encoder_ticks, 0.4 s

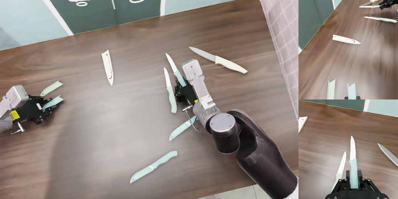R joints -3 24 -24 -118 45 54 -36, 427 -133 54, 70 15 -70, 22 -98 1, 17. L joints -38 57 54 -70 -29 4 -59, 457 272 37, 24 -67 -71, -94 -33 0, 18. Camera 260 9 951, 15 -4 -99, -23 -97 0
2016,2324,1773,700,2555,2662,1640,17,1614,2701,2659,1256,1717,2093,1381,18

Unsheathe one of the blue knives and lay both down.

1995,2253,1770,768,2542,2579,1548,0,1614,2669,2667,1306,1733,2065,1381,0
